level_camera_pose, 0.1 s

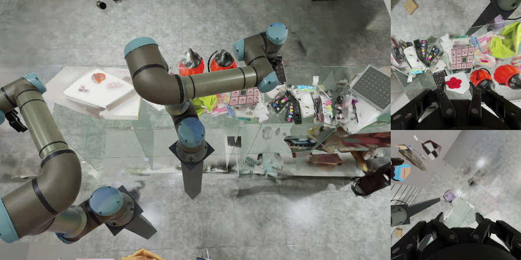R -715 1106 528, 0 100 0, -61 0 80, 88. L 303 1130 825, 4 97 25, -99 0 16, 63. Camera 1390, 0 91 41, 100 0 0
R321776382500600500439500580088 L576783456504597525401500516063

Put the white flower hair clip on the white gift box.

R321777382 L557782463499597525400499499023
